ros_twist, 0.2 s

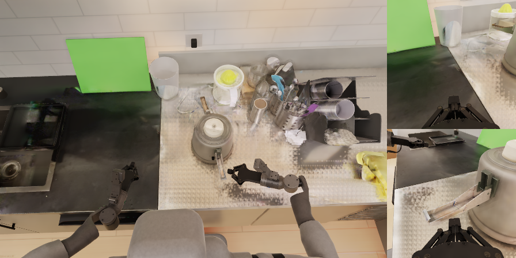R 386 -198 113, 33 92 -21, 94 -33 0, 0. L 432 216 126, 95 -25 -21, -25 -97 0, 0. Camera 4 -46 1222, 47 0 -88, -3 -100 -1

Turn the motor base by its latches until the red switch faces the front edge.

right_twist: {linear: {x: 0.018, y: -0.015, z: 0.001}, angular: {x: -0.01, y: -0.02, z: -0.07}}
right_gripper: {position: 0.000}
left_twist: {linear: {x: 0.000, y: 0.000, z: 0.000}, angular: {x: 0.00, y: 0.00, z: 0.00}}
left_gripper: {position: 0.000}
